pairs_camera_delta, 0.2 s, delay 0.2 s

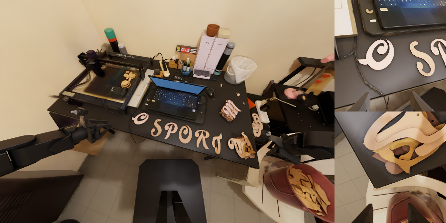R 485 187 463, 0 49 87, 59 -70 40, 32. L -287 62 471, 53 -24 82, 83 32 -45, 38. Base. Camera 644, 1 -50 -86

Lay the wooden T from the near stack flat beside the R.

done
